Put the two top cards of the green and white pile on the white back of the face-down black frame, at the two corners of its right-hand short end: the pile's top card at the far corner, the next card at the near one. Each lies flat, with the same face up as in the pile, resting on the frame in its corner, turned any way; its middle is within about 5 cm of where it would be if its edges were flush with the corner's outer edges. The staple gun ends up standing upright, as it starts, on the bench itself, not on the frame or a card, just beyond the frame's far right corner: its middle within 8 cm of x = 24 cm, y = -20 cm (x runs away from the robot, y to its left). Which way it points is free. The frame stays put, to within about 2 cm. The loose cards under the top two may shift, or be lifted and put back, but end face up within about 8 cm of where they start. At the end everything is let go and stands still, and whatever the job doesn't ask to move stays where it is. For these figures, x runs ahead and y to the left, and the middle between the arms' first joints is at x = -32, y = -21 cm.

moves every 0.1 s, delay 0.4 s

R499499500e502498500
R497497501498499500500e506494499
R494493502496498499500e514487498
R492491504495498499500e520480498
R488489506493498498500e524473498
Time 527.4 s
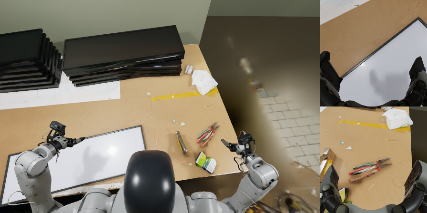C562 R606723322464527589593502537121e604763222 L386720320534557575592497460121e370734215

R483489508491497498500e528465499
R477489510489496497500e530458501
R473492511487496496500e530452505
R468494512486496496500e528446509
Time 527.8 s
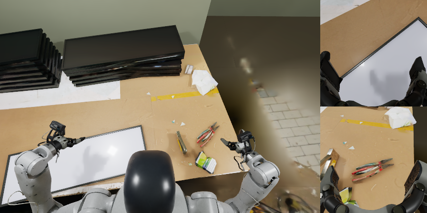C562 R602719323462533586592504539121e610756222 L386720320534557575592497460121e370734215

R464498512484497496500e525441514
R460504512482498494500e520438519
R456509512482498493500e514436525
R453515510481498493500e508436530
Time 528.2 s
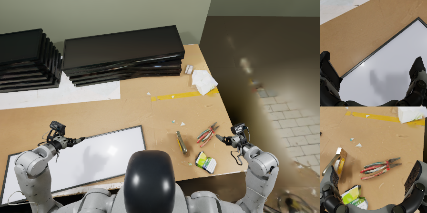C562 R591715327459548577590509543121e621738224 L386720320534557575592497460121e370734215

R453521507481499492500e500438535
R453526504481500490500e493441539
R455529501481501489500e487444541
R457531498483501489500e481450542
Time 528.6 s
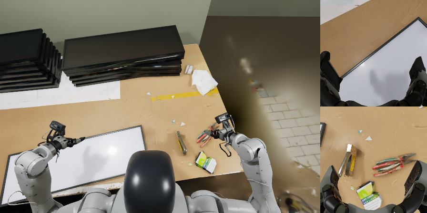C562 R577717331461566564590514541121e627717231 L386720320534557575592497460121e370734215

R460535494484501489500e477458541
R465535491485501488500e474464540
R469533489486501488500e472470538
R474531488488501489500e472476533
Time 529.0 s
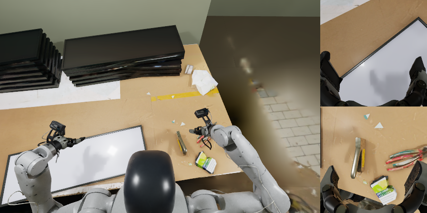C562 R556728331472586542593513535121e623693248 L386720320534557575592497460121e370734215

R479527489491501491500e475482528
R484522490493501492500e479487522
R489516492495501494500e483492516
R493510495497501496500e490495510
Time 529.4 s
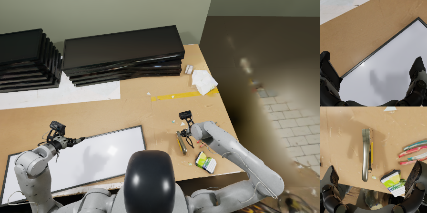C562 R543741327487596525595505531121e613681262 L386720320534557575592497460121e370734215

R498505498e496498504
hold
hold
hold
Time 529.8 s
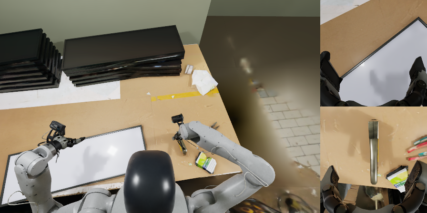C562 R538747324495598519596499529121e606676269 L386720320534557575592497460121e370734215

hold
R501511501500500500460
R501521502500500500460
R502529500499499500460
R502531500499499500477
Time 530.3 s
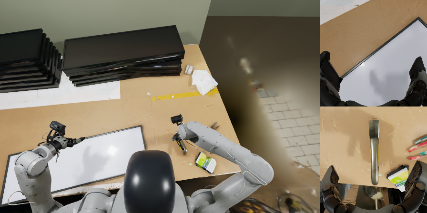C562 R538747324496598518596498529121e605677270 L386720320534557575592497460121e370734215

R501532498499500500489
R501531498e499506506
R501528497e498504505
R501524497
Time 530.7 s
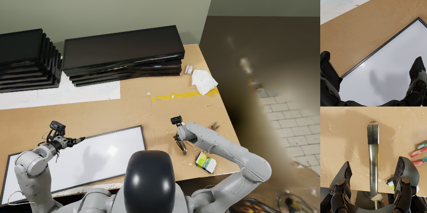C562 R538756325496598519596498529073e605679272 L386720320534557575592497460121e370734215

R500514497
R500510498
R499510500
R500508499500499500460
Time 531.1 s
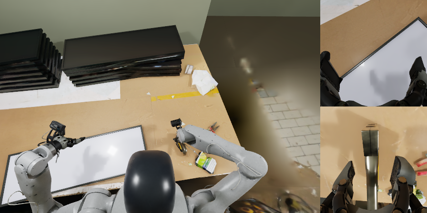C562 R539768325496598518596498529067e605682275 L386720320534557575592497460121e370734215

R500504499500499500460
R500501499500500500460e498496499
R500500500500500500466e498496499
R500500500500500500475
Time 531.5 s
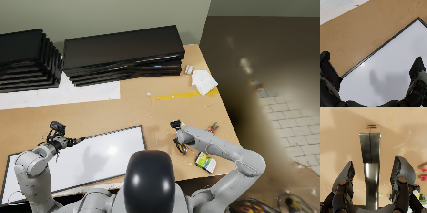C562 R539772325496598518596498529054e605684276 L386720320534557575592497460121e370734215

R500500500500500500475
R500500500500500500475
R500495500
R500491500
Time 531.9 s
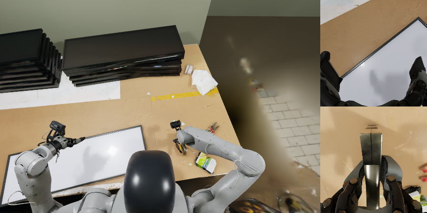C562 R538772324496598518596498529026e604683276 L386720320534557575592497460121e370734215

R499484501
R499480502
R498485503
R499492503e498493497
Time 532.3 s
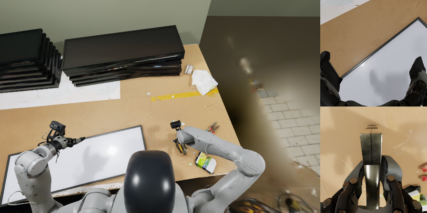C562 R539771324497598517596498529026e604682275 L386720320534557575592497460121e370734215

R499496502
R500497503
R499498502
R499498502
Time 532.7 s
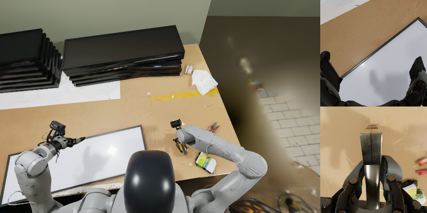C562 R539767324496598517596499529026e604680274 L386720320534557575592497460121e370734215

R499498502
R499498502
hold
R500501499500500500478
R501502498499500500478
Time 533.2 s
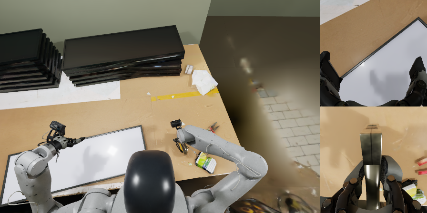C562 R539766324496598517596498529026e604680274 L386720320534557575592497460121e370734215

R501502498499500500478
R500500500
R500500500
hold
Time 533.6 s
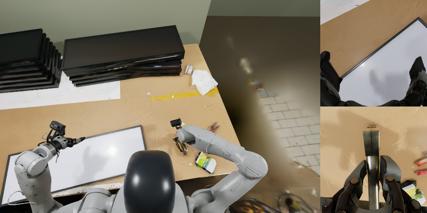C562 R538765325496598519596498529023e604679274 L386720320534557575592497460121e370734215

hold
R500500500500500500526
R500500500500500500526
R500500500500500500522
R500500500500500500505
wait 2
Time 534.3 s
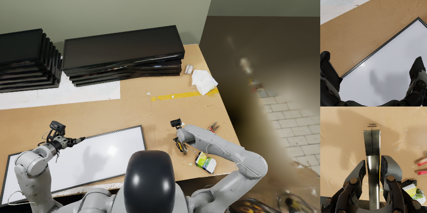C562 R538765325496598518596499529043e604679274 L386720320534557575592497460121e370734215

hold
R500508499
R501515499500498500500
R501517497
R501515497
R501509498500500500460
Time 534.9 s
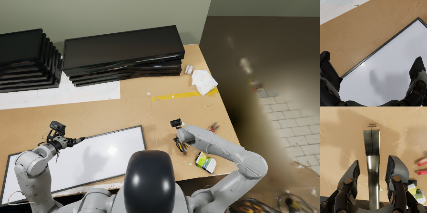C562 R538766325496598518596499529048e604680274 L386720320534557575592497460121e370734215

R501503499500500500460
R500500500501500500466
R500500500500500500475
R500500500500500500475
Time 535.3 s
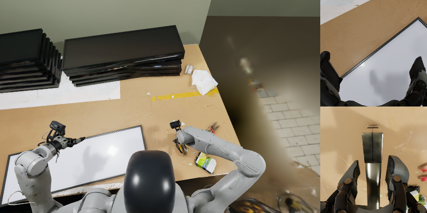C562 R538772324496598518595499531035e604682275 L386720320534557575592497460121e370734215

R500500500500500500475
R500496500
R500492500
R500484501e497487494
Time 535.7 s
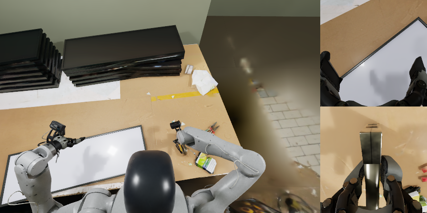C562 R538772324496598518595499531026e604682275 L386720320534557575592497460121e370734215

R499479502e497485492
R500485504
R499493503
R499497502
R499497502
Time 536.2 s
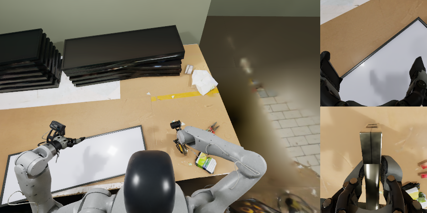C562 R539768323496598517595499531026e604679274 L386720320534557575592497460121e370734215

R499497502
R499498502
R499498502
R499498501
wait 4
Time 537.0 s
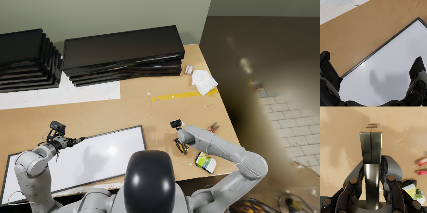C562 R539766324496598518595498531026e603678273 L386720320534557575592497460121e370734215

R492500509500499500490
R483500518500497500490
R477501525500497500490
R475502525500497500490
R477501524500497499490
R476501524500497499490
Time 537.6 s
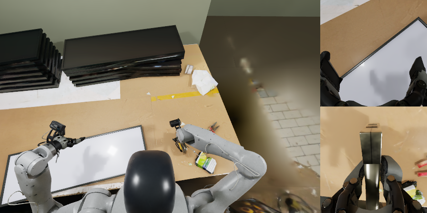C562 R535765327495598518595499532026e600677276 L386720320534557575592497460121e370734215

R475501526500496500490
R476501524500497500490
R477502524500497500490
R475502525499497500490
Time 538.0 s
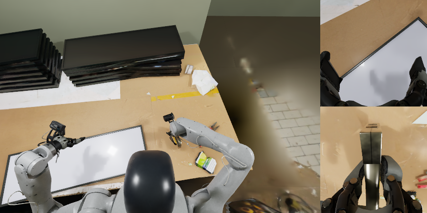C562 R526765337495598518593498536026e590677284 L386720320534557575592497460121e370734215

R476501525500497499490
R475501525500497499490
R475501525500497500490
R476501525501497500490
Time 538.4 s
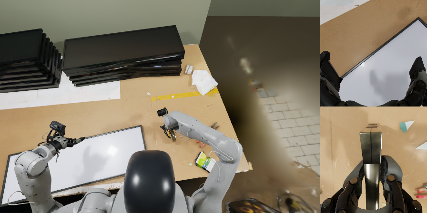C562 R517765346494598517592499540026e580679290 L386720320534557575592497460121e370734215

R477502524500497500490
R477502524500497500490
R486501516
R487503513
